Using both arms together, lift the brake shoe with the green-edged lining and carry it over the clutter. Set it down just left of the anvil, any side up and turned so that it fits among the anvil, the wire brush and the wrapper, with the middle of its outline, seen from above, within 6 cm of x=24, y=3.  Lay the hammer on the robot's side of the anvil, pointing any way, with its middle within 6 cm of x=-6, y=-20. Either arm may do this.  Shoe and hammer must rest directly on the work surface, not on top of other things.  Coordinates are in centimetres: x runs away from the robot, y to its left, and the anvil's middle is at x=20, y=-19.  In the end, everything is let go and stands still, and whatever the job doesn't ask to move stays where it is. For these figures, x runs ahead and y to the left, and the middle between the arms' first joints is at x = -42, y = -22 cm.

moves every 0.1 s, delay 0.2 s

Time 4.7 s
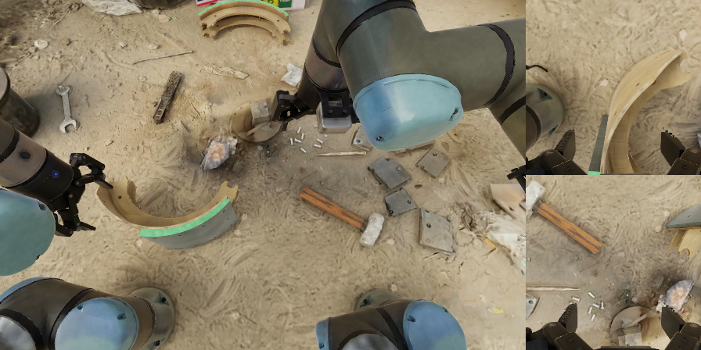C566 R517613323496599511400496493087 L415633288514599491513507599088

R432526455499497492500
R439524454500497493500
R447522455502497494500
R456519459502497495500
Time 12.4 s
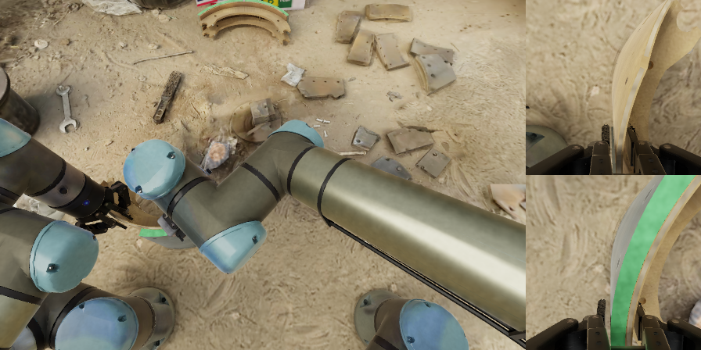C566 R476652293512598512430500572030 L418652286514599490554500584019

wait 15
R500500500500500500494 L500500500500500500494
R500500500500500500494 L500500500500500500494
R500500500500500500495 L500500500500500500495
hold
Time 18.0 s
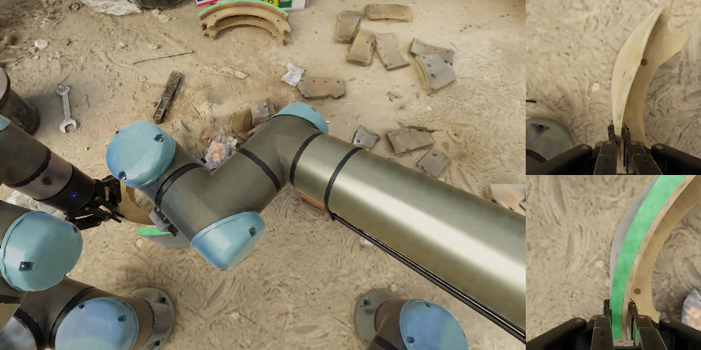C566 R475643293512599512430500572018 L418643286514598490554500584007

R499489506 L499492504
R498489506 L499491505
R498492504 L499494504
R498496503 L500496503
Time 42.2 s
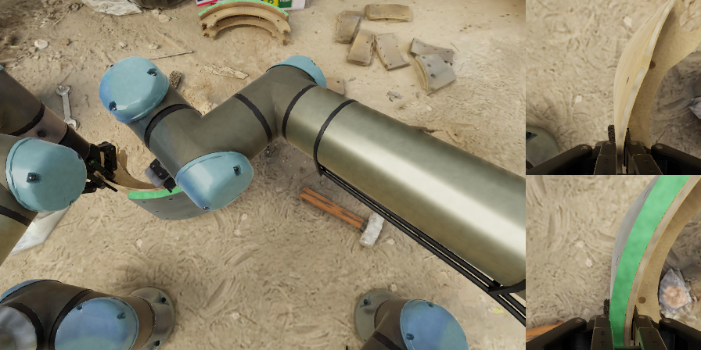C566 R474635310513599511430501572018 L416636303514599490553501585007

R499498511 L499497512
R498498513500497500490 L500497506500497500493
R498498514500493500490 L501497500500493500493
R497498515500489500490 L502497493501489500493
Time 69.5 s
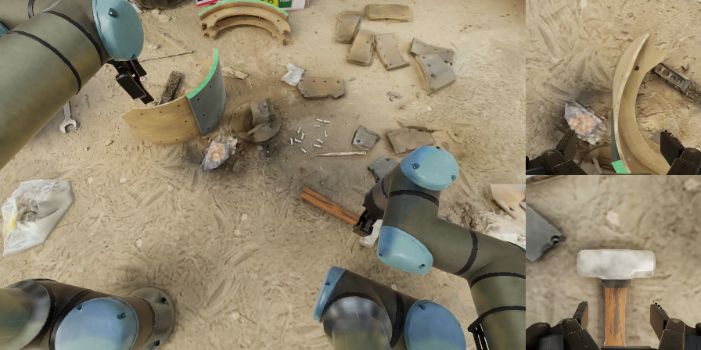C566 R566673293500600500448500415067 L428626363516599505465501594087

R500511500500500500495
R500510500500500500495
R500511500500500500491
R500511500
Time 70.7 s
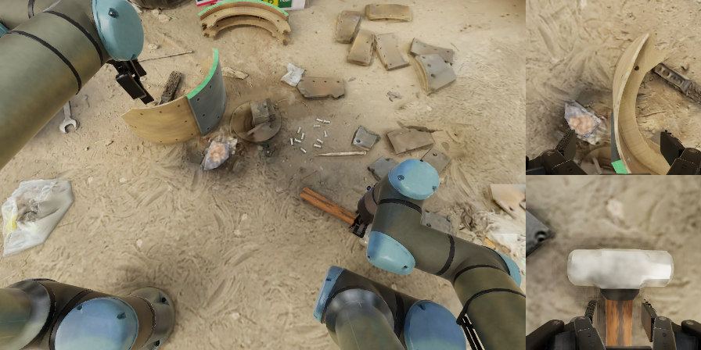C566 R567684293500600500447500415048 L428626363516599505465501594087

R500500499500500501495
hold
hold
hold
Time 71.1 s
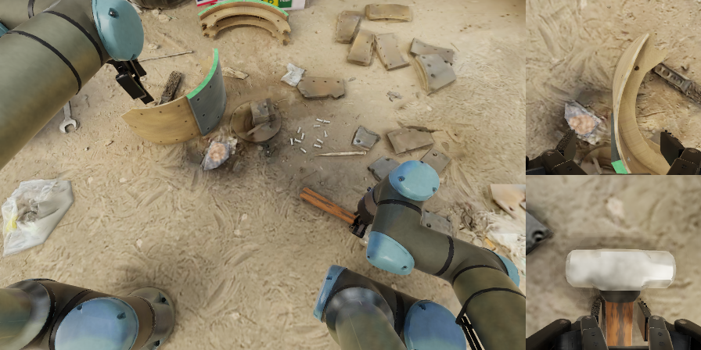C566 R567685293500600500447500415040 L428626363516599505465501594087

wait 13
R500500500500500499493
R500500500500500499493
R499500500500500500493
hold
hold
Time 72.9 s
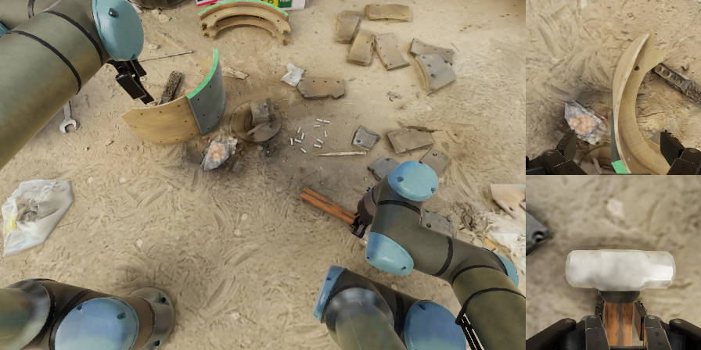C566 R567685293500600500447501415033 L428626363516599505465501594087

hold
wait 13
R500500500500500500494
R500500500500500500494
R500500500499500500495
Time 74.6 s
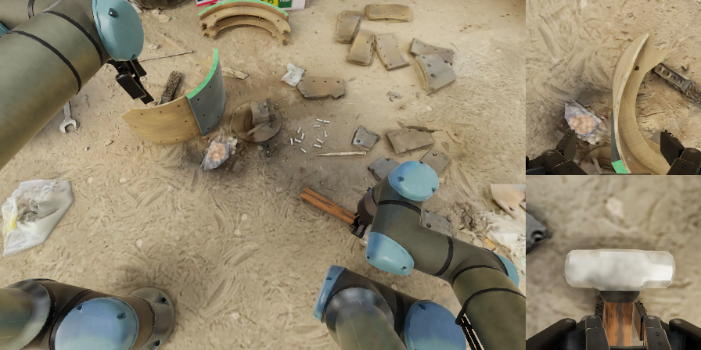C566 R566685293500600500447500415033 L428626363516599505465501594087

hold
hold
hold
hold
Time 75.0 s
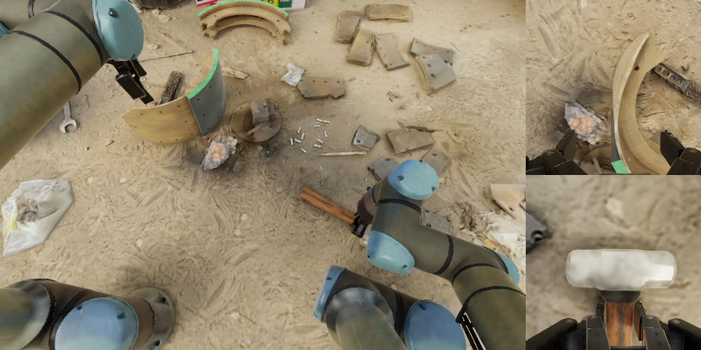C566 R566685293500600500447499415032 L428626363516599505465501594087

hold
hold
hold
R500500500500500500468
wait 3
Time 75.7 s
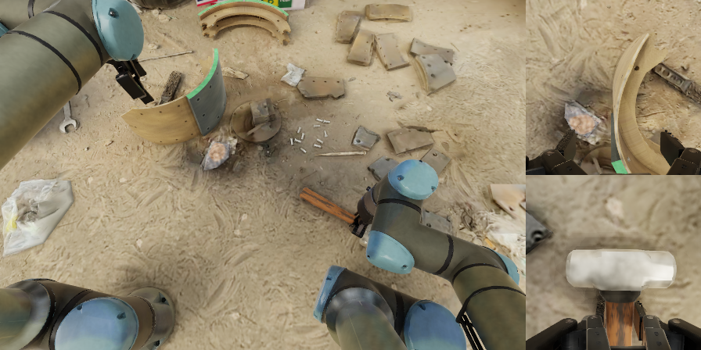C566 R566685293500600499447499415032 L428626363516599505465501594087

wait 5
R500497500
R500495500
R500490501
R500486503
R499481504
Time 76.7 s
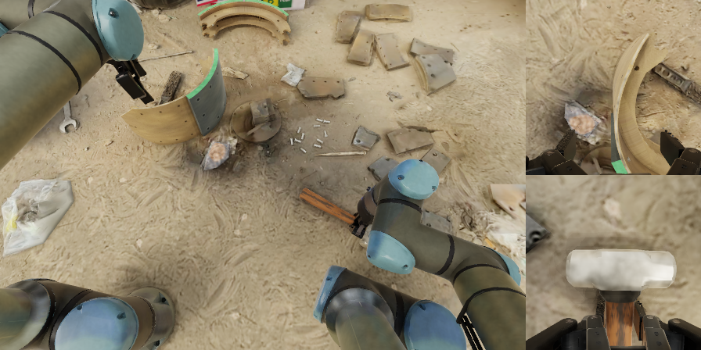C566 R566685293500600499447499415032 L428626363516599505465501594087

R497478504
R494475505
R491474506
R489476507
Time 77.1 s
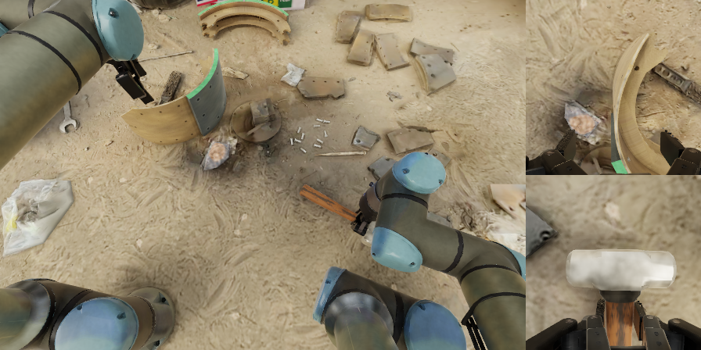C566 R565678293500600499447499415032 L428626363516599505465501594087

R489479507
R490484506
R491486506
R495492504
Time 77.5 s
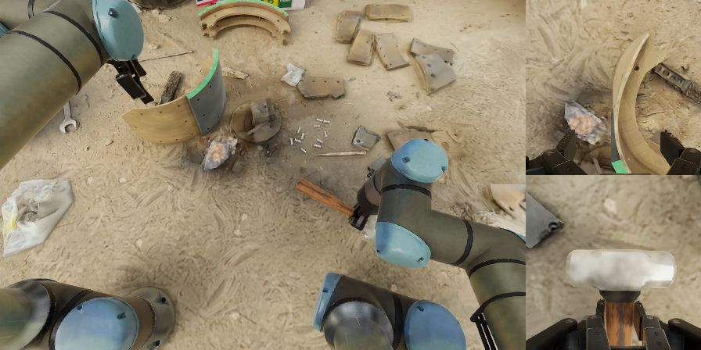C566 R561671295500600499447499415032 L428626363516599505465501594087

R498495503
hold
R501499502
R501499502
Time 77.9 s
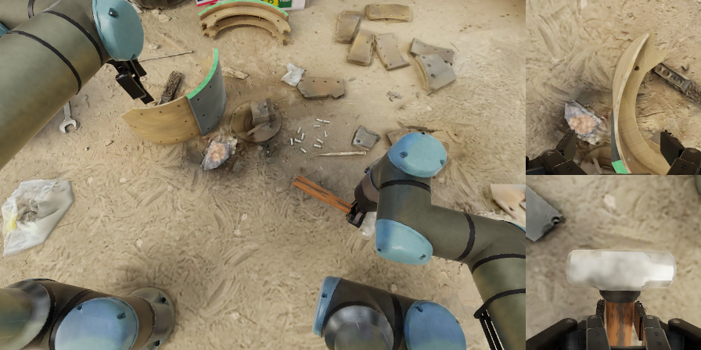C566 R559668296500600499448499415032 L428626363516599505465501594087

R501499502
R501498502
R501498502
R497498505501499500490
R487497514501494500490
R472497528501488500490
R454500539500481500490
R437506544500478500490
R422514542500476500490
R414521534501477500490
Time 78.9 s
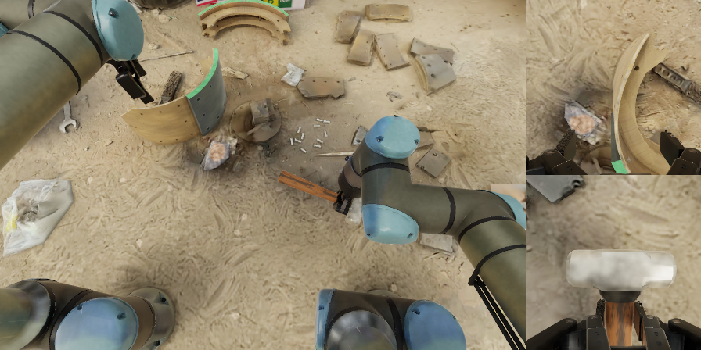C566 R551668304500600499459499409032 L428626363516599505465501594087

R415525523501479500490
R427524513501483500490
R451517507500489500490
R478508503500495500490
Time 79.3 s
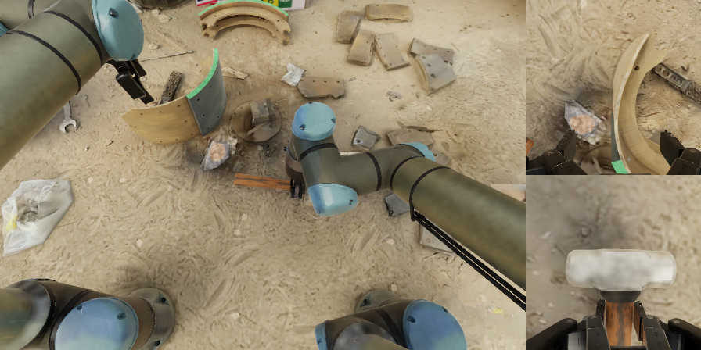C566 R519675317500600500489500401032 L428626363516599505465501594087

R495501502
hold
hold
hold
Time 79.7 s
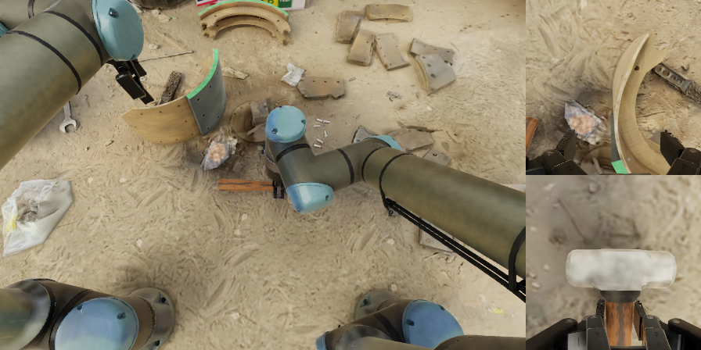C566 R510679318500600500496500400032 L428626363516599505465501594087

R500502501
R500505500
R500507500
R500507499
R500506500
R500506499
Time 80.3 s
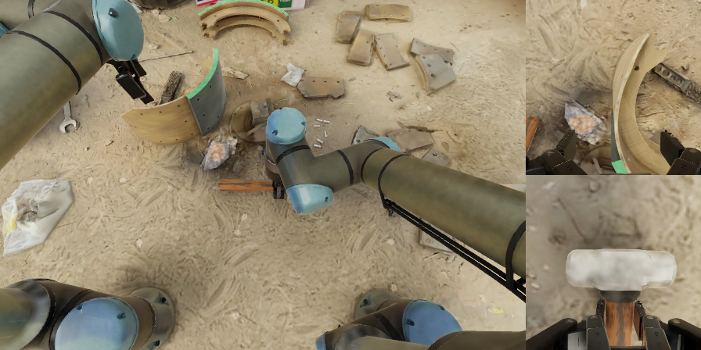C566 R510680318500600500496500400032 L428626363516599505465501594087

R500505500
R500505499
R500504500
R500504499
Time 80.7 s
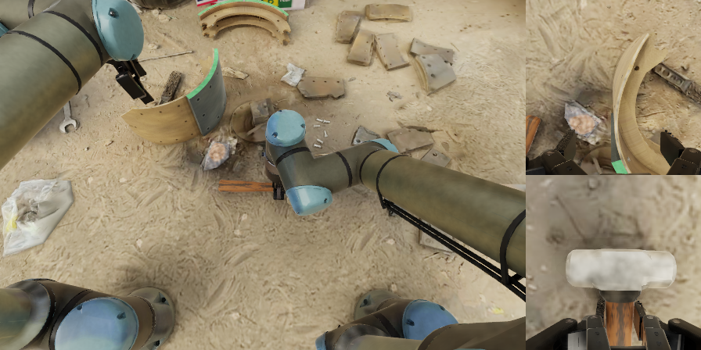C566 R510682318500600500496500400032 L428626363516599505465501594087

R500504500
R500504499
R500504499
R500504499
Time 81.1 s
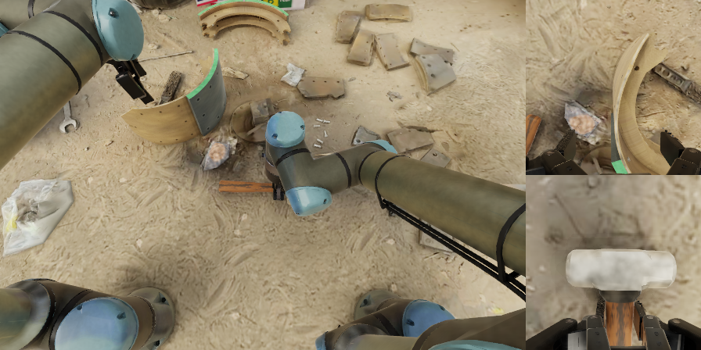C566 R510683318500600500496500400032 L428626363516599505465501594087

R500504500
R500504500
R500504500
R500504499
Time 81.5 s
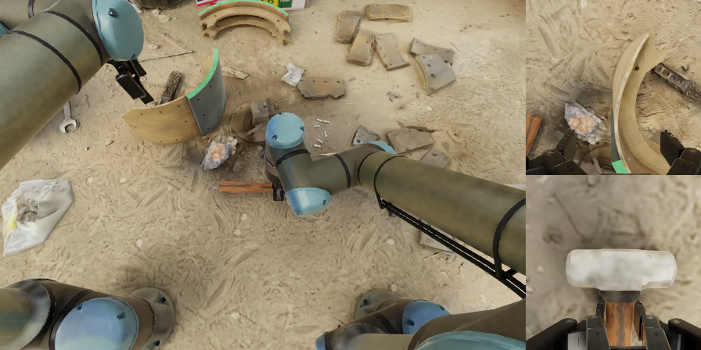C566 R510684318500600500496500400032 L428626363516599505465501594087

R500504499
R500503499
R500502500
hold
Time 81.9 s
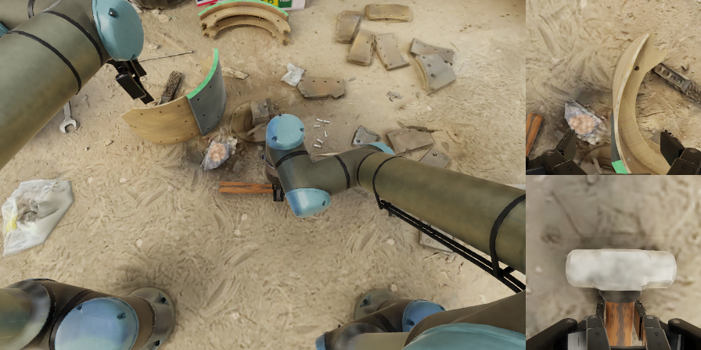C566 R510685318500600500496500400032 L428626363516599505465501594087

hold
hold
R499500500500500500523
R499500500500500500523
R499500500500500500523
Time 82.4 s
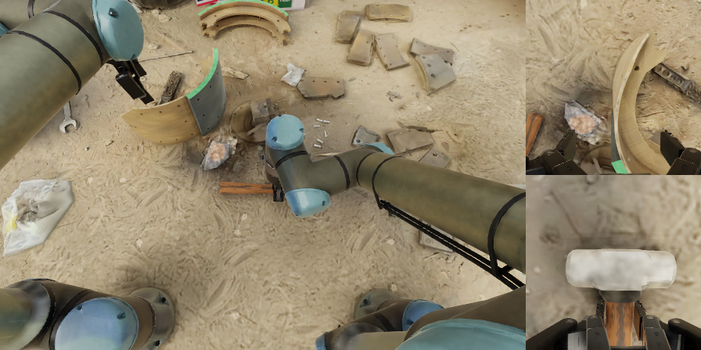C566 R510685318500600500496500400032 L428626363516599505465501594087

R500500499500500500515
hold
hold
hold
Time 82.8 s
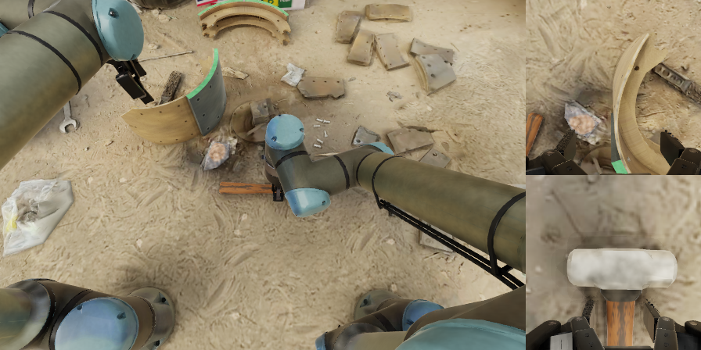C566 R510685319500600500496500400054 L428626363516599505465501594087

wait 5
R500492500
R500484500
R500469501
R501462501
R506450500500500500513
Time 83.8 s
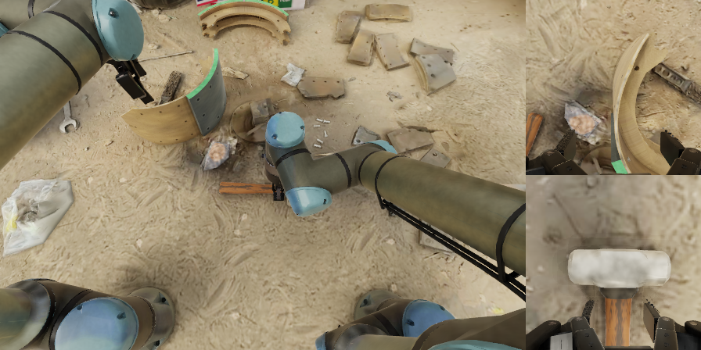C566 R510682318500600500496500400054 L428626363516599505465501594087

R511445499500500500513
R520442498500500500521
R526445497500500500509
R534449496500500500517
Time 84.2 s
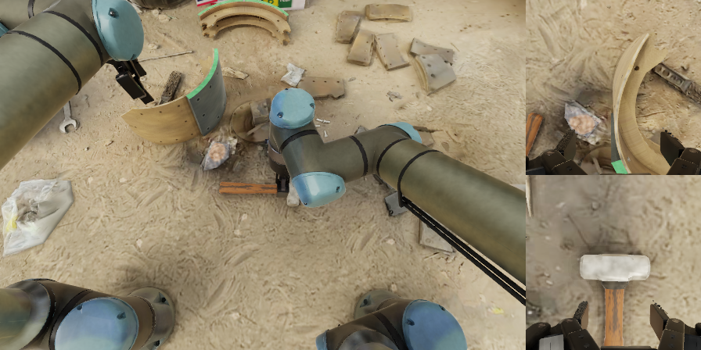C566 R512667318500600499496499400067 L428626363516599505465501594087

R538451495501500500509
R540453494501500500510
R539453494
R534459495
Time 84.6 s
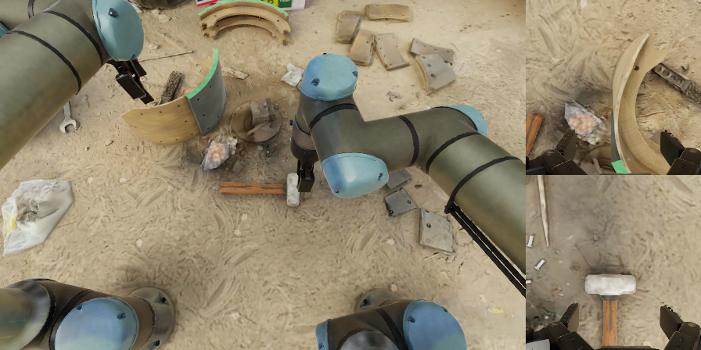C566 R523648316500600499496499400085 L428626363516599505465501594087

R530464496
R522474497
R518479499
R509490500
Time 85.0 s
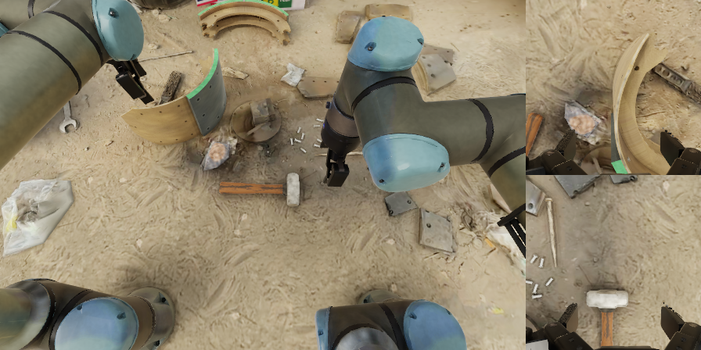C566 R536632313500600500496500400086 L428626363516599505465501594087

R505495501
hold
hold
hold
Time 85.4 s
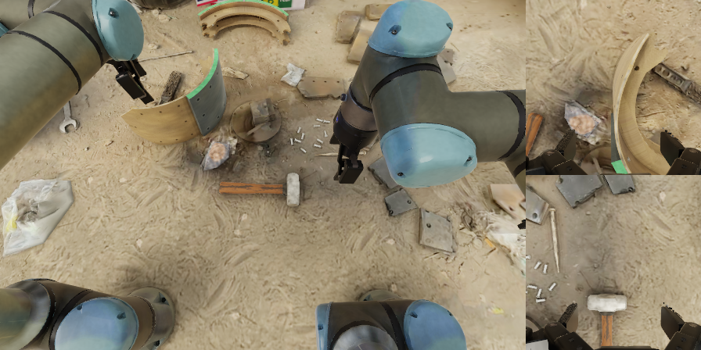C566 R539628313500600500496500400086 L428626363516599505465501594087

hold
hold
hold
hold
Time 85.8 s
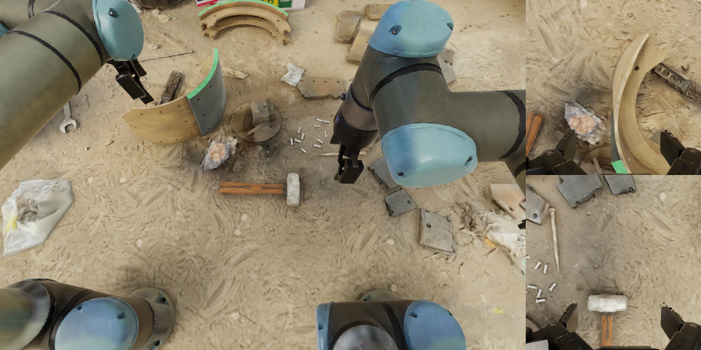C566 R540628313500600500496500400086 L428626363516599505465501594087

hold
hold
hold
hold
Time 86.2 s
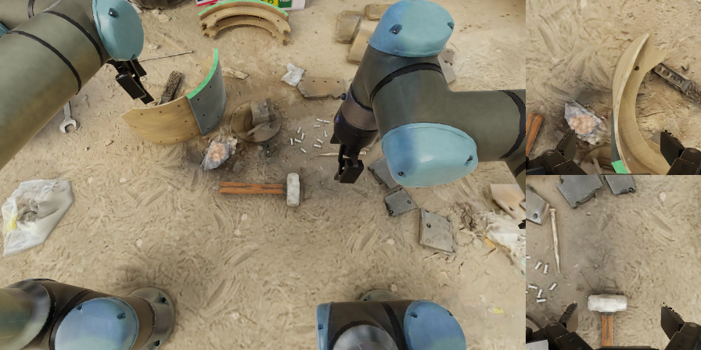C566 R540628313500600500496500400086 L428626363516599505465501594087

hold
hold
hold
hold
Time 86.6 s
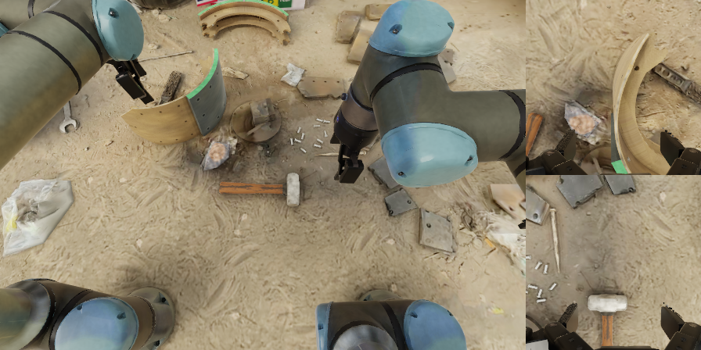C566 R540628313500600500496500400086 L428626363516599505465501594087

done
